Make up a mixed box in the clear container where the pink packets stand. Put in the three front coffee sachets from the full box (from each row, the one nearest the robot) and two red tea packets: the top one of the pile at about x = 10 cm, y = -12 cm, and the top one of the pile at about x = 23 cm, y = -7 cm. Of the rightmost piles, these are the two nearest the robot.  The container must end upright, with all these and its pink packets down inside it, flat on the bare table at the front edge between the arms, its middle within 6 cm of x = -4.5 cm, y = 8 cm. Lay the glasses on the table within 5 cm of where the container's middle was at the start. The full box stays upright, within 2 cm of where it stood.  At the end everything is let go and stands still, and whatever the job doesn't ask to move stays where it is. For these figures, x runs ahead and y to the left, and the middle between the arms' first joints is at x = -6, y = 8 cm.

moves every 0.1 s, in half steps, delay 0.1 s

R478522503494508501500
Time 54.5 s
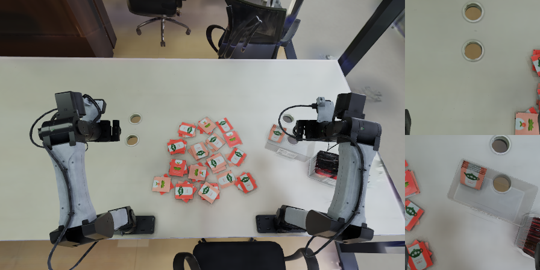C562 R597667346498587549600502502098 L419668341497588548600500505098

R455542508486516503500
R423574512477530507500
R407592516471546506500
R397610518463558508500
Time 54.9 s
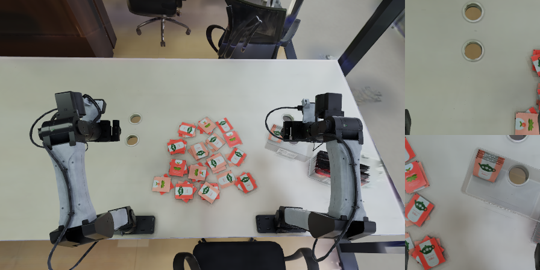C562 R585676347496592540600504500098 L419668341497588548600500505098

R396614522462568506500
R395614524466572505500
R392612523467572507500
R400618519471566506500
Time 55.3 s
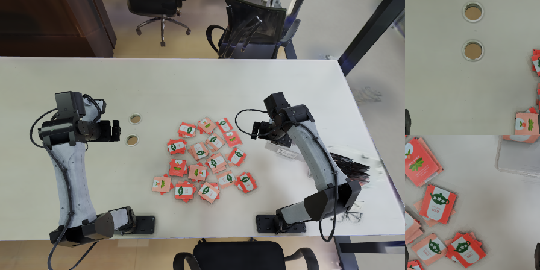C562 R565696350501599516597503475098 L419668341497588548600500505098

R404622518473560506500
R424620510479546507500
R445618501483536508500
R470588494489524504500
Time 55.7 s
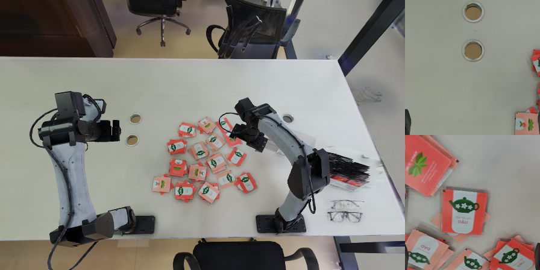C562 R551717354502600502588499452098 L419668341497588548600500505098

R484562491493516504500
R489530494496508503500
R491514496
R491508498
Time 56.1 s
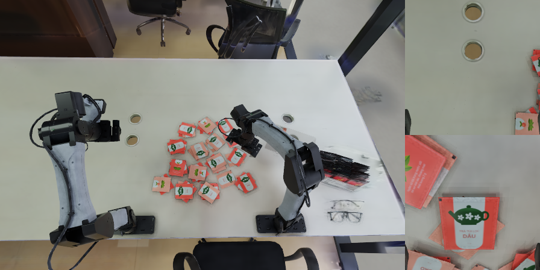C562 R549727353501600499584498445098 L419668341497588548600500505098

R492506500
R494506499
R494506499
R494504499
R496504499
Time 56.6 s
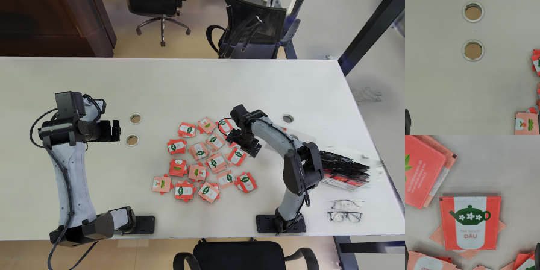C562 R549727353501600498583499444098 L419668341497588548600500505098

hold
hold
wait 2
R500526498500500500495
R500554498500500498495
